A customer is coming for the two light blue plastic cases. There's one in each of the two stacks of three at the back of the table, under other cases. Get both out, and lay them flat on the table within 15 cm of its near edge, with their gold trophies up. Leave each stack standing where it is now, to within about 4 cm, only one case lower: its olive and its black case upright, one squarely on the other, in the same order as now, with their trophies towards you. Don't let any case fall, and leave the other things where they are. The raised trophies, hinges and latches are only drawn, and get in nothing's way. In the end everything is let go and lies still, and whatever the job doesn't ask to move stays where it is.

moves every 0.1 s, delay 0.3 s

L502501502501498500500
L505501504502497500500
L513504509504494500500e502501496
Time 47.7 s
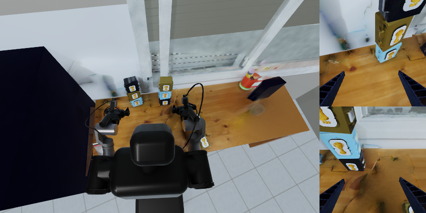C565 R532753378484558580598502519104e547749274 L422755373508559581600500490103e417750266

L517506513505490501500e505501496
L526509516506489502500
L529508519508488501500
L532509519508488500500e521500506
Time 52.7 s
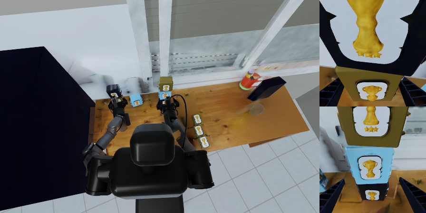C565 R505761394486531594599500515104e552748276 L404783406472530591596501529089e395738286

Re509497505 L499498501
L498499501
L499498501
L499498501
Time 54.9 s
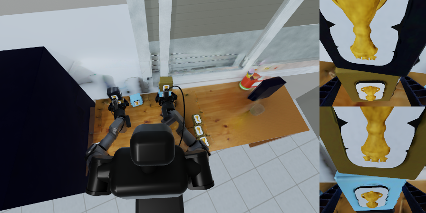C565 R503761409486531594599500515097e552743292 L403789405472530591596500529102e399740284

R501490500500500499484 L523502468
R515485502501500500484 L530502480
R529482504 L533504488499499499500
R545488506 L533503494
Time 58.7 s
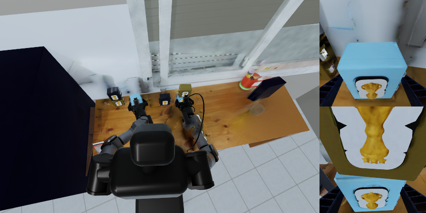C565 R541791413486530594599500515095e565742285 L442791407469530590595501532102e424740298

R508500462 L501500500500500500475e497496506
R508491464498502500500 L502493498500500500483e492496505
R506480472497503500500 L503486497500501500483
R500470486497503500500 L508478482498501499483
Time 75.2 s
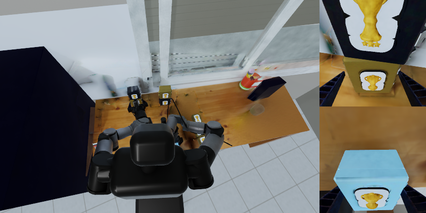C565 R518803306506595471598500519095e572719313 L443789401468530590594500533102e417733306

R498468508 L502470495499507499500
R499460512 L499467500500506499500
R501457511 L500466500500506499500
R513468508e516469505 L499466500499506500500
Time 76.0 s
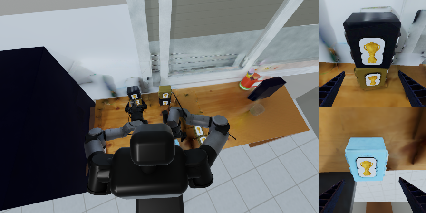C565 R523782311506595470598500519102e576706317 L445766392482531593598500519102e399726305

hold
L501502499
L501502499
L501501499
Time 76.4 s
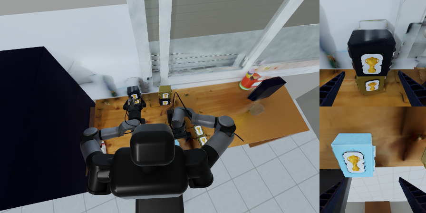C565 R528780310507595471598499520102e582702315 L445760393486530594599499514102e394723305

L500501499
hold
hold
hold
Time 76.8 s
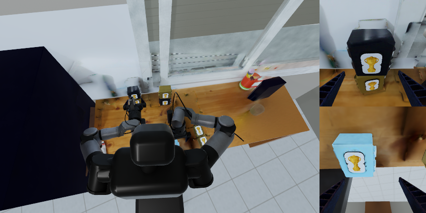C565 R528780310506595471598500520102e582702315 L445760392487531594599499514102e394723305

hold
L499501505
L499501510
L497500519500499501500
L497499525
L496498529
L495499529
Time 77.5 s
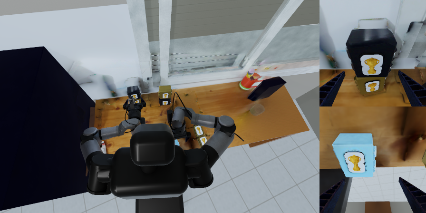C565 R528780310506595471598500520102e582702315 L444761395487531594599500514102e395723306

L496499522
L497498515
L500499508500499500491
L500499503500499500491
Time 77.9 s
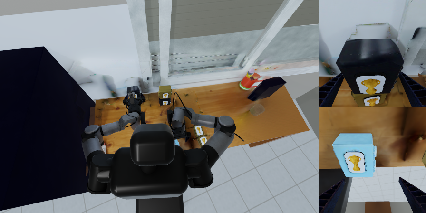C565 R528780310506595470598500520102e582702315 L443761406486531594599500515102e397721309

L500499501500500500470
L500498501500500500475
L500497501500499500482e502504498
L500495500501498500482e503504499
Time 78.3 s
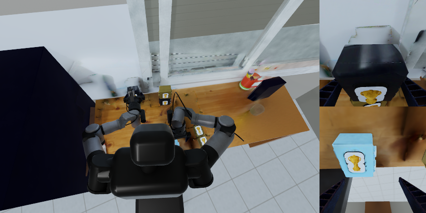C565 R528780310506595470598500520102e582702315 L442761408485532594599500515091e398721310

L498496499501495499482
L497497499500492500490
L499498501500491500490
L498500501500490500490
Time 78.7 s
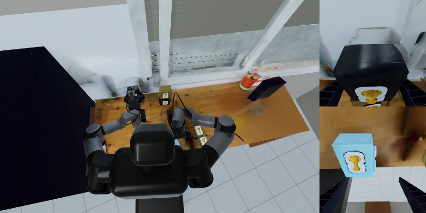C565 R528780310506595470598500520102e582702315 L442760408483531593598500518088e400722310

L497501501500493500490
L498501501501497500490
L498500501
hold
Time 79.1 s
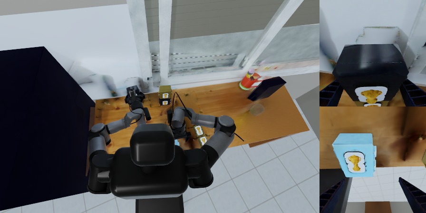C565 R528780310506595470598500520102e582702315 L441760408472532590596500530088e406723312

L500500500500500500515
L500500500500500500515
L501500496500500500512
L503500493
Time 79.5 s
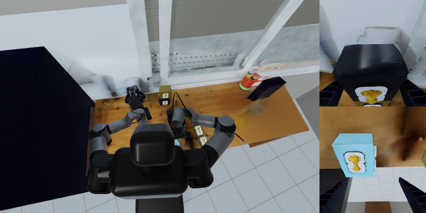C565 R528780310506595470598500520102e582702315 L441760408470531590595500531089e407724312

L506500483
L508499475
L511500472
L510500472
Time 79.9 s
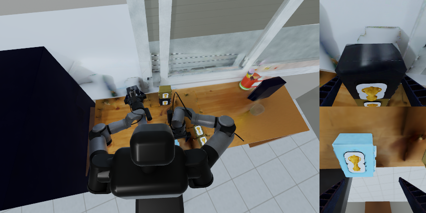C565 R528780310506595470598500520102e582702315 L441760406470531590595500532102e407724311

L508500479e502513489
L506501486e503512490
L501501494
hold
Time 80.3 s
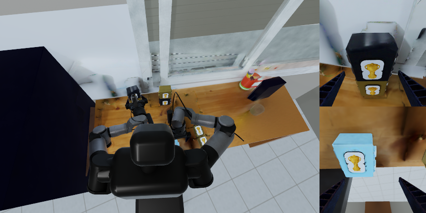C565 R528780310506595470598500520102e582702315 L445759396470531590595500531102e406727309

hold
hold
hold
hold
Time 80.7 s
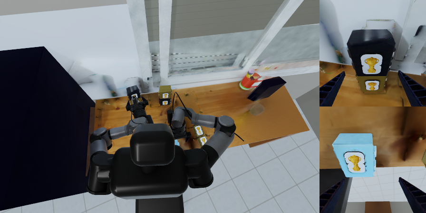C565 R528780310506595470598500520102e582702315 L446760393470531590595500531102e407730307

hold
hold
hold
hold
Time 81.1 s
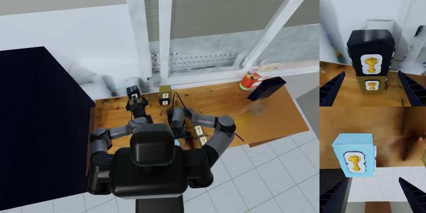C565 R528780310506595470598500520102e582702315 L446760393470531590595500531102e407729307

hold
hold
hold
hold
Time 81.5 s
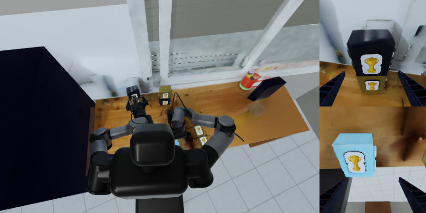C565 R528780310506595470598500520102e582702315 L446760393470531590595500531102e407729307

done
